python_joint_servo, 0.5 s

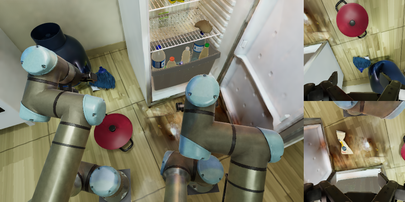R joints 74 -147 116 -83 -96 -14, 203 -171 577, 35 -19 -92, 8 98 -18, 87. L joints 72 -127 112 -103 -82 -16, 371 284 603, 48 0 -88, -1 100 0, 87. Camera -127 22 1187, 53 -3 -85, -10 -99 -2
right.servo_j([1.297, -2.567, 2.028, -1.451, -1.668, -0.241])
right.gripper.move(0.087)
left.servo_j([1.256, -2.219, 1.948, -1.792, -1.426, -0.275])
left.gripper.move(0.087)

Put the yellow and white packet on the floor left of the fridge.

right.servo_j([1.143, -2.123, 2.147, -1.857, -1.697, -0.463])
right.gripper.move(0.088)
